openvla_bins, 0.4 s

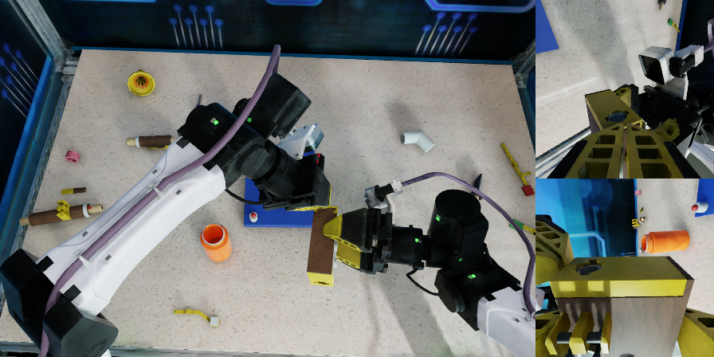R 102 97 655, -97 -6 23, 18 46 87, 76. L 81 36 634, 64 42 64, 76 -19 -63, 0. Camera 826, 1 -43 -90

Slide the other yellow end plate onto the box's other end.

128 127 125 132 127 127 96 127 132 135 125 124 130 0
